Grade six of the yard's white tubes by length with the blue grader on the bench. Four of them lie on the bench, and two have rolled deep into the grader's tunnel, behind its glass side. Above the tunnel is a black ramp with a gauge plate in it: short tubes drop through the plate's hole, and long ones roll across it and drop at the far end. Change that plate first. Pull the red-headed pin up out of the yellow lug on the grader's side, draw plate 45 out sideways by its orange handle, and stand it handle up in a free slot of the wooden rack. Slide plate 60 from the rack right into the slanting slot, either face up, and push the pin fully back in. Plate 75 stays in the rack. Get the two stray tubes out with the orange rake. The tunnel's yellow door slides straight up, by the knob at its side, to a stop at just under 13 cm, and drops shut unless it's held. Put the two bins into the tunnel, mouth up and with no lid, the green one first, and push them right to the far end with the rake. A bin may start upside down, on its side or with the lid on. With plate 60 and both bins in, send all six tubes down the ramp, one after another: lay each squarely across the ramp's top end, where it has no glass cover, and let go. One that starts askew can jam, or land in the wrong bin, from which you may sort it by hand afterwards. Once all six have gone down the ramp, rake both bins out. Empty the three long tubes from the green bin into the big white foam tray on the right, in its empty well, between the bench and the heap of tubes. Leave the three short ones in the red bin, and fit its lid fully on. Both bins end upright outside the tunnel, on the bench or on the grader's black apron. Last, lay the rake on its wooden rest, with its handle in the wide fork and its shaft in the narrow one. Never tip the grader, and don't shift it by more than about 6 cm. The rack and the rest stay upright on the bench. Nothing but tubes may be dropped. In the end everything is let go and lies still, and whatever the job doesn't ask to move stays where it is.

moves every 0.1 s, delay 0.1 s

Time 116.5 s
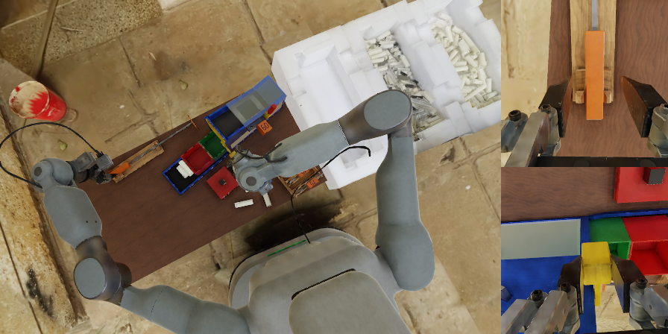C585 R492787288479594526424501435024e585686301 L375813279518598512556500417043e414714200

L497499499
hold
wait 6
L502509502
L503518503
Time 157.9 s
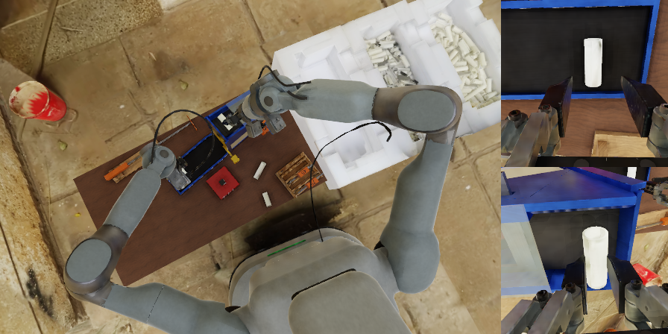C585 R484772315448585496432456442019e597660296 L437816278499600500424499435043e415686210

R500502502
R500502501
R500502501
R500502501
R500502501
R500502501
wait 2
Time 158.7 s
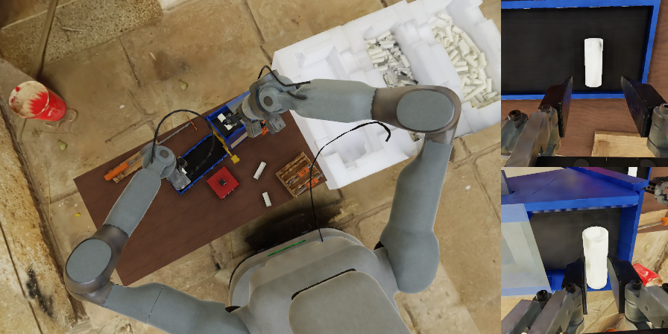C585 R484772316448585496432456442019e597661296 L437816278499600500424500435043e415686210

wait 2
R502507500499500499490 L501514501500499499500
R503513499 L501528501500498499500
R503513499 L499534497
R501509499 L498532497
R500503500499500500514 L498519498499499501460e501515502
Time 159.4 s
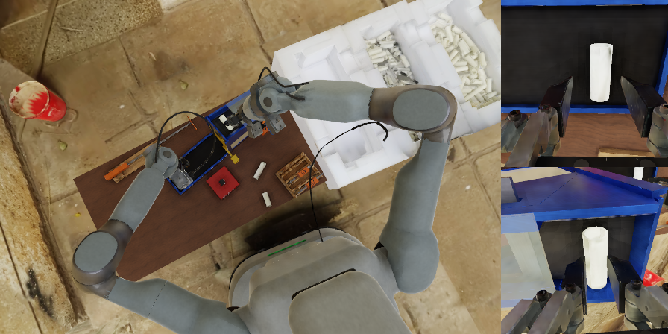C585 R485776315449586495431456442019e596662297 L438826279501600501425501434043e416691213

R500501500499500499511 L497507498499499501460e499509498
R500500500500500500509 L499500500500500500468
L497501499500500500482
L498501498500500500482
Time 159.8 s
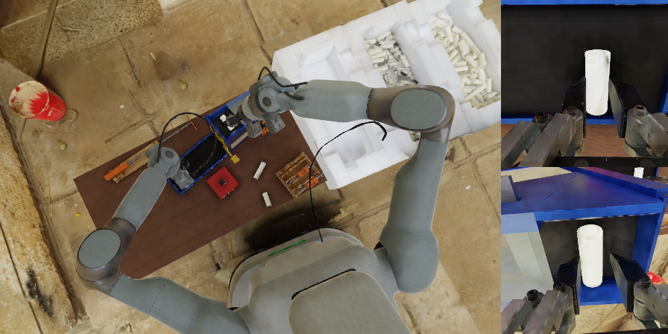C585 R485777316449586495431456442028e595663297 L438829279500600500425500434019e417694214

L498501499500500500482
hold
R513482497500500499500 L499483499
R524464495500501498500 L499466499
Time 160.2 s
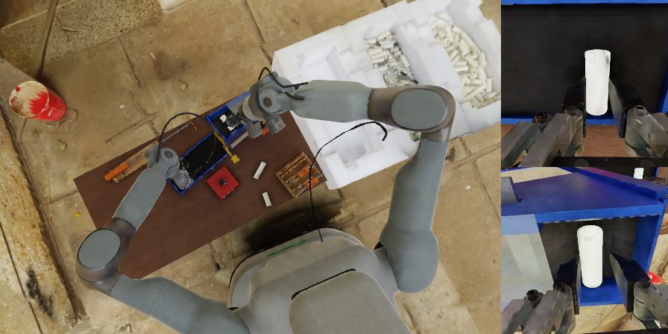C585 R486776315449586495431456442028e597662296 L437829279500600500425500434019e416694213

R523473485501503496500 L499473501
R518494471501503494500 L501491501
R518507461500503493500 L501501497
R516511465501503494500e504498498 L500501497
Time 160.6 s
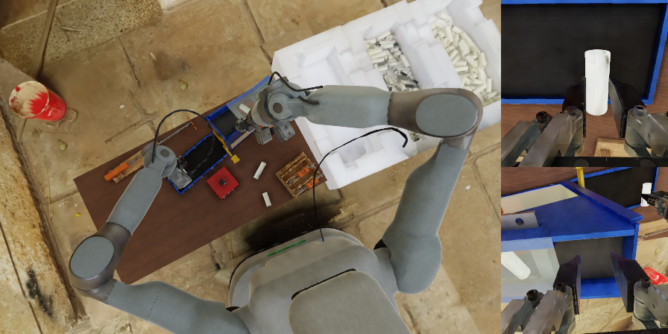C585 R494769309454589498426461445028e603654293 L437821279500600501425501434019e415690211

R515516466501502494500e501504502 L500501497
R513519466500502494500 L500501497
R512520467500503494500 L499501497
R513521468501503494500 L499501498
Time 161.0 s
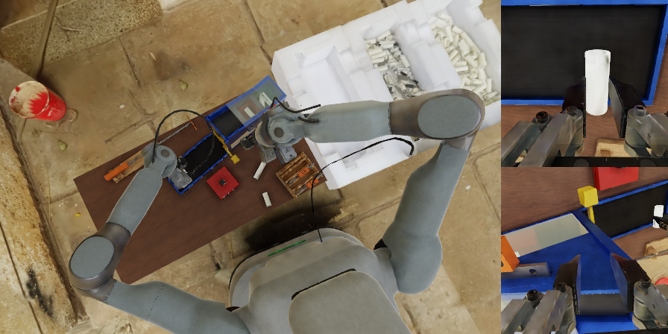C585 R500775297462592502420468448028e603654292 L438821279500600500425501434019e415690211

R515523469501503493500
R509514479500501495500e494509505
R508515480501501496500e494512506
R509518478502503496500
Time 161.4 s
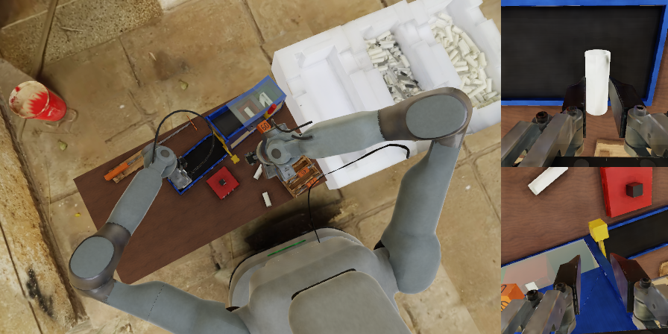C585 R504782287469595505416475451028e598656294 L437821279500600500425500434019e415690211

R513523468501503494500
R514522468501503493508
R514522469501503493508
R514521469502504494506e480522507
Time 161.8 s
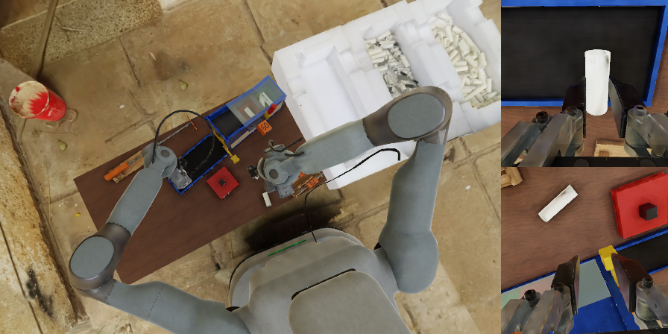C585 R509791277477597510412483456032e590660296 L437821279500600500425500434019e415690211

R514521469501504495510e483527508
R513521466500504495508
R514520469501504494506
R509512479500501496500e490523505
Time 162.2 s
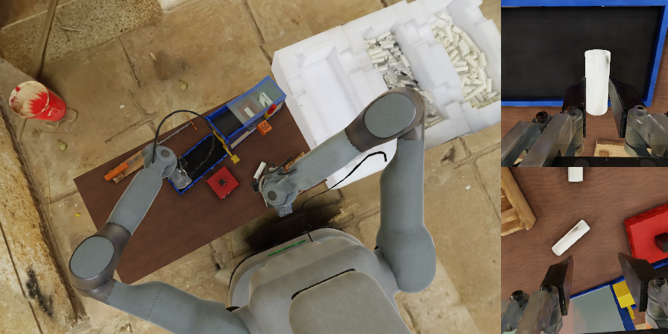C585 R514799266485598514408491462042e582668298 L437821279500600500425500434019e415690211

R508514481500501497500e496529506
R509519478500503497500
R512522472499503496500
R509515483500502497500e495528503
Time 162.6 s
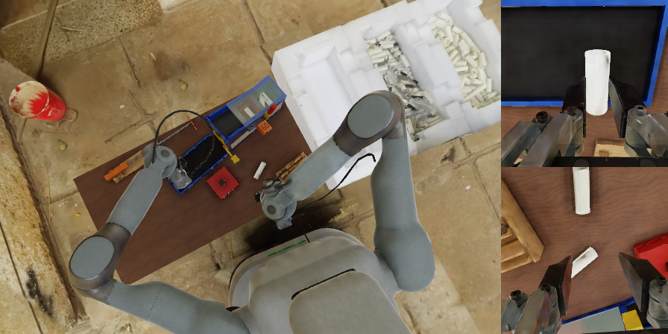C585 R518806258490598515406496465043e577678299 L437821279500600500425500434019e415690211

R508513487e502530503
R505513487499501499500
R505513487
R504511491499501498500e502524501
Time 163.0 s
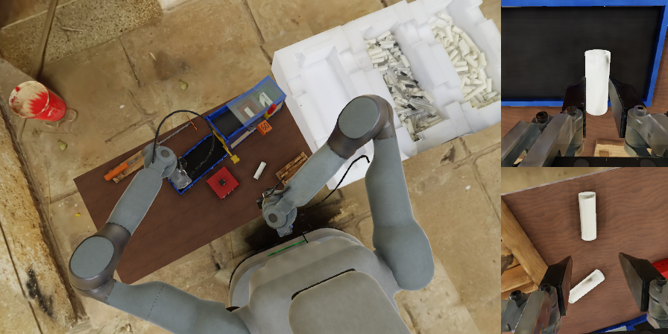C585 R521811253492599515406498467043e575689300 L437821279500600500425500434019e415690211

R504509493e508527501
R502507494
R501505495
R501504497e506519500
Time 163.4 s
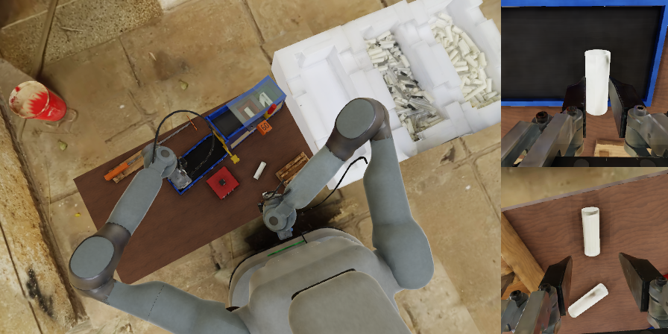C585 R522815250494599514405499467044e576696300 L437821279500600500425500434019e415690211

R502505497500500499500e509524500
R503505495
R501504496
R500502498e505515499
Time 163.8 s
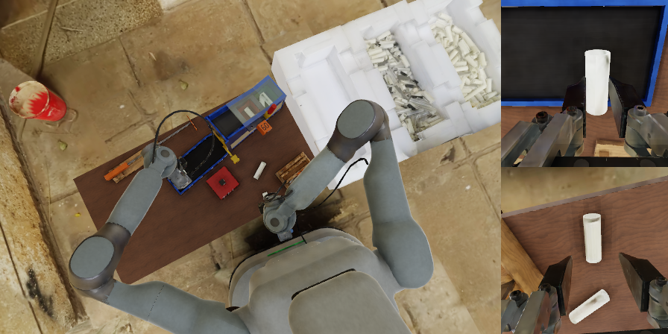C585 R523817249494599514405499468044e578702300 L437821279500600500425500434019e415690211

R500501499e505514499
hold
hold
hold
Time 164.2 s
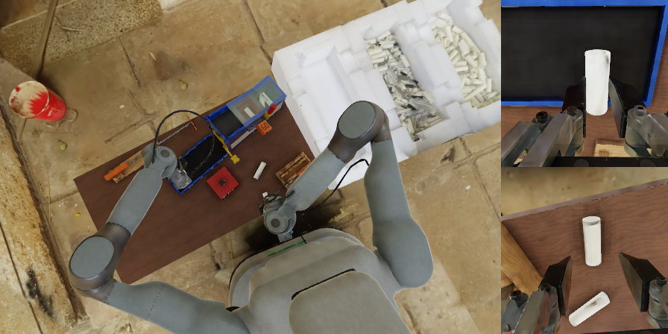C585 R523817248494599514405499468044e580706300 L437821279500600500425500434019e415689211

hold
R500510502 L505486503
R499519502 L509472507
R500524502500501499500 L513463513
R500515501e507522496 L509477510
R500513501e511524496 L511478509e500496499
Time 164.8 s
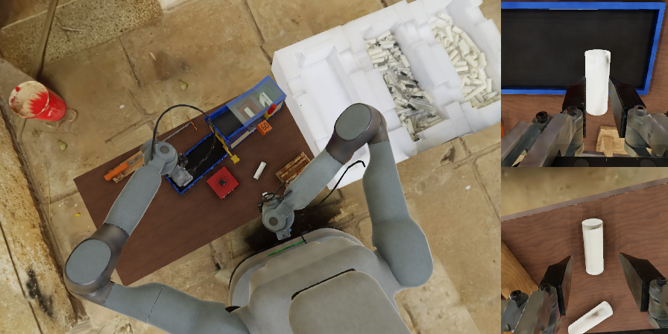C585 R522823249495599515405500468044e580710299 L440812281500600500425500434019e415685210

R500516500 L514472509e500495500
R499519502 L518464514501501500490
R500512502500500500460 L517466515
R500505500500500500460e507513497 L520467516
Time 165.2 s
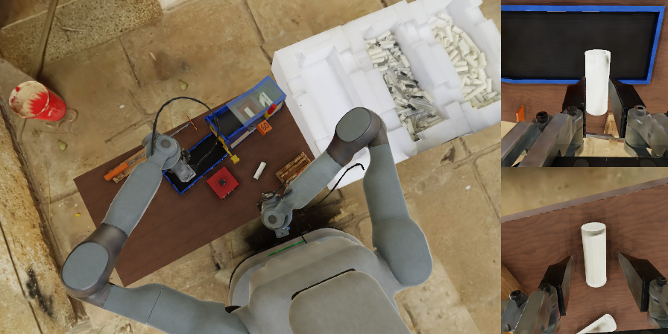C585 R522829250495599514405500469038e583717298 L444801284499600499425499434019e416683210

R499501499500500500467e508512497 L519468517
R501501498500500500482 L520469518e507493511
R500501498500500500482 L521470518501501501490e508493513
R501501498500500500482 L522470519
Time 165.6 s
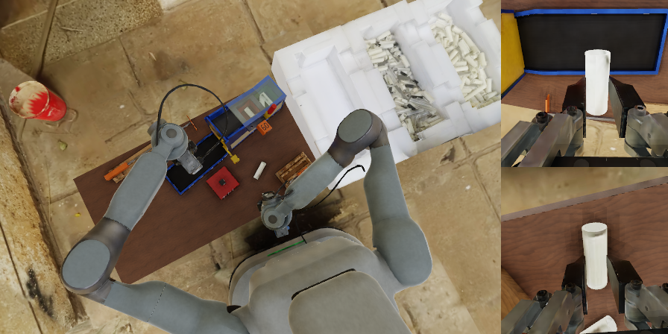C585 R522830250495599515405500468019e584720297 L452789289499600499425498434019e418678214

R501501498 L523471520
Re505506498 L521472521
Re506507498 L522473521500501501490
L513483514e514483514
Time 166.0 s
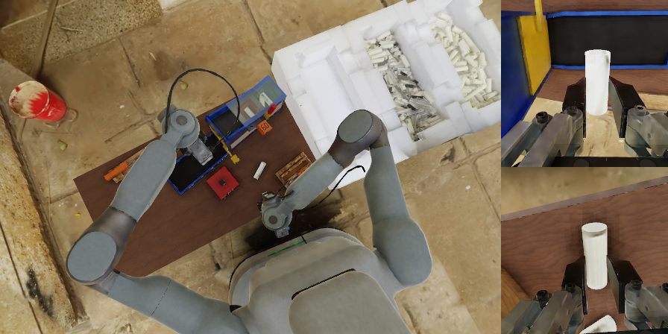C585 R522830250495599515405500468019e585720297 L461779295498600499424498435019e423674221

R500484498 L519480519e518481517
R500467498 L525473524
R498473500 L532472530
R498490499 L528480528
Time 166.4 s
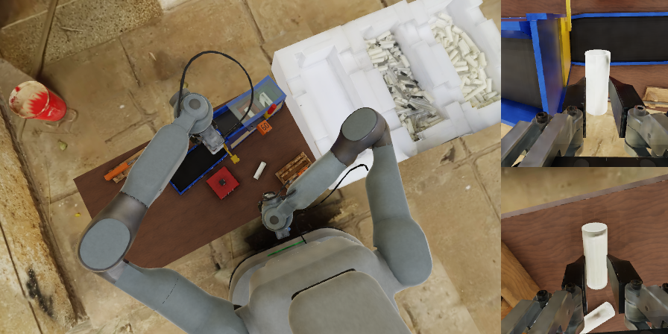C585 R522823250495599515405500468019e586718298 L470770303498600498424497435019e430668228

L523487522e527486521
L516491515e522484514
L509500513
L509507511
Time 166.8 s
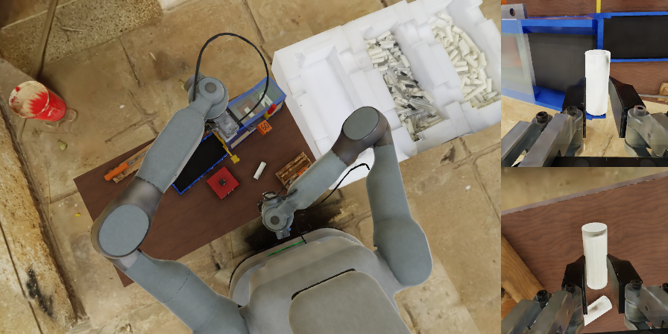C585 R522822250495599515405500468019e586717298 L478766310498600499424497435019e439664236

L511510509499500500490
L508508508e514499511
Re497494502 L507506507e512497508
Re497493502 L504504506
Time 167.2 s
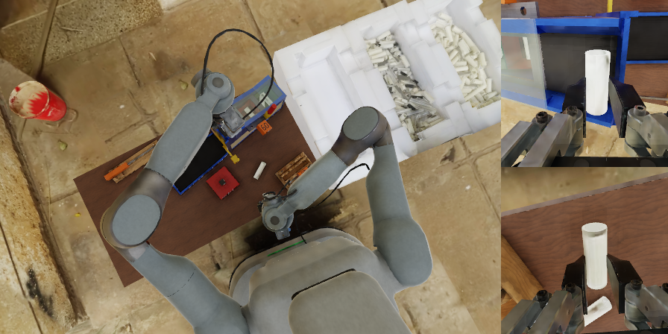C585 R522822250495599515405500469019e586717298 L482770313498600498424497435019e443664240

L505503505
L505503504
L505503504
L505503505
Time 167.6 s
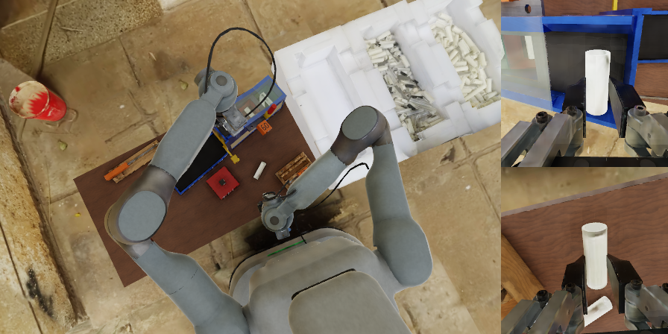C585 R522821250495599515405500468019e585716298 L483771315497600498424496435019e445665241

L505503504
L504502503
L503501502
L502500502
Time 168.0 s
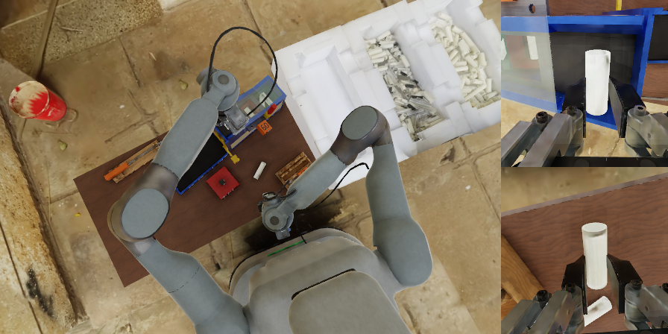C585 R522821250495599515405500468019e586715299 L484772316497600498424496435019e446666242

L502500502
L502500501
L502500501
L502499501
L502499501
L502500501
L502500501
L502499501
L502499501
L502500501
R496489510499499502490 L502504501
R492478519498498504490 L502508501
R488472527499498505490 L502511501499500501490
R492482517500499503490 L502507501
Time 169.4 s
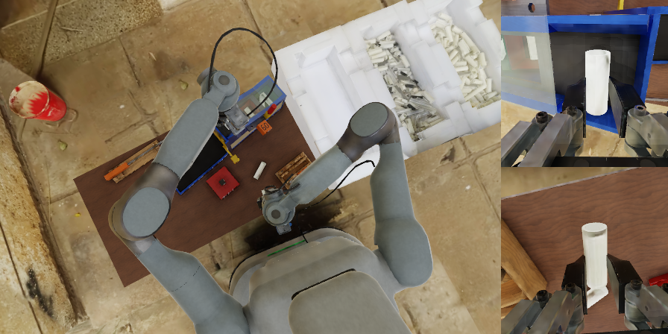C585 R520816254492599513406497466019e590711300 L484774316497600498424496435019e447666243

R492482517499499503490 L501505501
R491477519498497504490e517476503 L500504501
R487471527499498505490e520473503 L501505501
R492481518500499503490 L502502501
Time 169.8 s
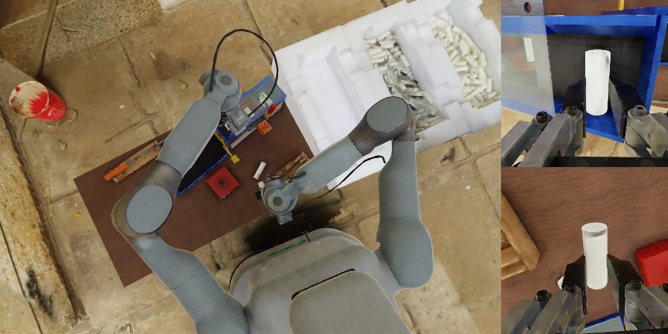C585 R517808261487599510407491464019e597704301 L484776316496600497424495435019e447668244

R492482518500499503490 L502501501500500499514
R491477520498497504490 L502500501501500499511
R487471527499498505490 L502500501501500500508
R492481519500499503490
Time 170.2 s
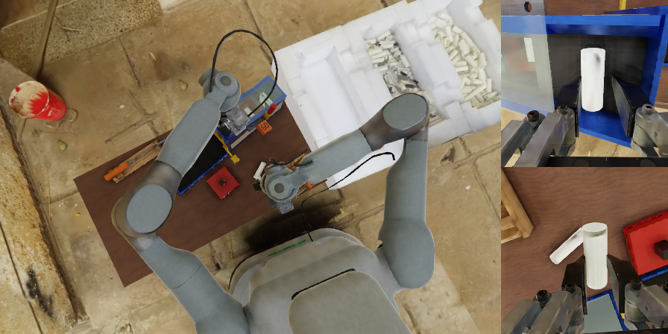C585 R513799268482598508409486461019e603697301 L484777316497600497425496434027e447668244

R492482518499499503490 L501499501
R491478521498497504490 L501499501
R487472529499497505490 L501499501
R492481519499499503490 L502499501
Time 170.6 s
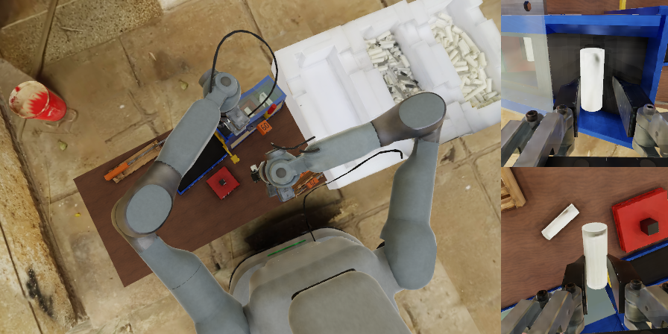C585 R510791275477597505411481458019e609693300 L484777316497600497425496434028e447668244

R489476525499498504490e513497497 L498478500500499499500
R485466532498494506490e516496496 L493456499500497499500
R482465539499495507490 L481465497502493499500
R485471534499496505490 L473488492502490498500
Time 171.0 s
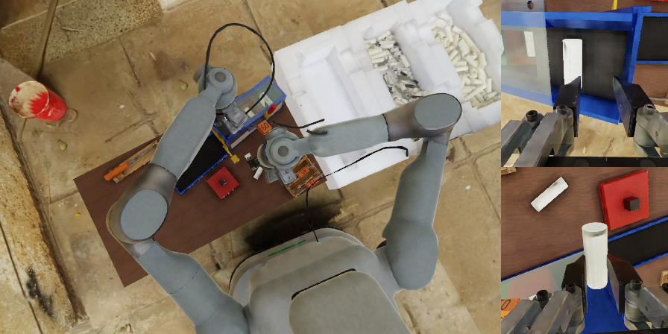C585 R505780285470596500416474452019e614690299 L482768315497600497427496432028e445664241

R488475530498496504490 L467502486500489498500
R492483522499498503490 L480501491500493499500
R492483523500499504490e503502499 L482503492501493499500
R489480523499496504490e501502500 L476505490501491498500
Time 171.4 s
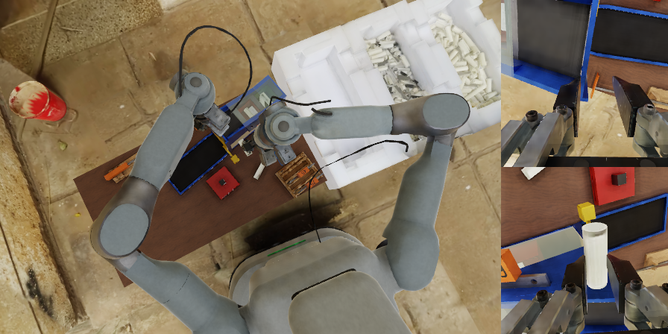C585 R500771294465594496420469448019e615688299 L471767312499600498437498423028e438663234

R487476530498496505490 L466507487500488498500e483496480
R491484521499498503490 L480505492500493499500e493493488
R489492522499498503490 L480506492501493500500
R483497523497496503490 L475509490501490499500
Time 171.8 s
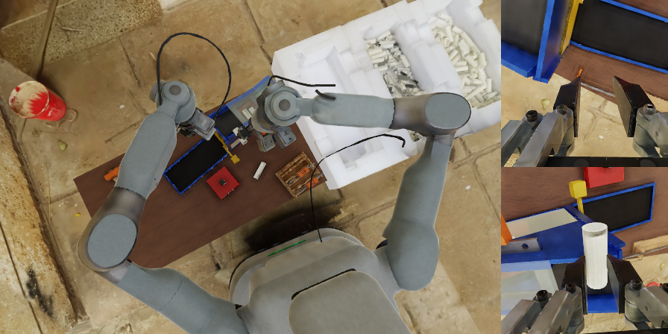C585 R496764302461592492425463445019e614688299 L461769308501600499447500415028e433662228

R480498532497497504490 L466512486501488499500
R488499522498498502490 L481508492500493499500
R489511517498499501490 L482508492500493499500
R485522516498498501490 L476510492501491498500
